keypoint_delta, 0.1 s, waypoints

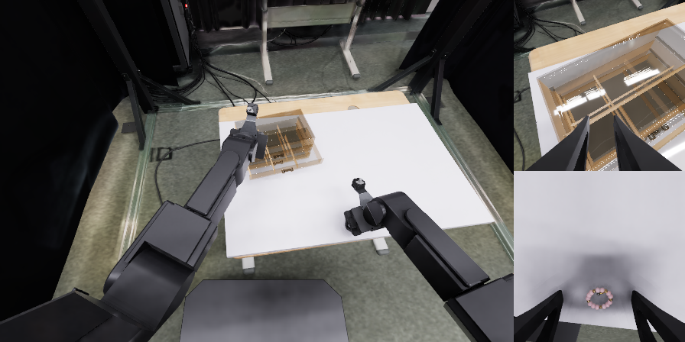R 298 655 204, -3 100 8, 97 1 26, 69. L -9 551 436, 20 65 73, 97 0 -26, 25. Base. Camera 689, 0 86 50, 100 0 0

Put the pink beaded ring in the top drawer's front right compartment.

R506500502542501508460500486 L500505499506501495497502499 B500500500
